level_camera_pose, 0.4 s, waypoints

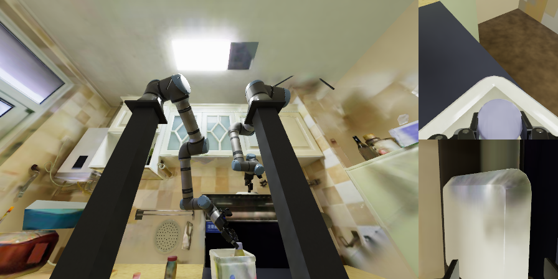R 334 -219 1113, 0 65 76, 0 76 -65, 87. L 165 126 906, 59 70 -39, -55 0 -83, 43. Camera 305, 0 -55 83, 100 0 0
R583445528500565576500576435087 L541531476559570461445500417043

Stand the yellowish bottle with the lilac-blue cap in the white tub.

R583445528500565576500576435088 L544539474559570461445500417003
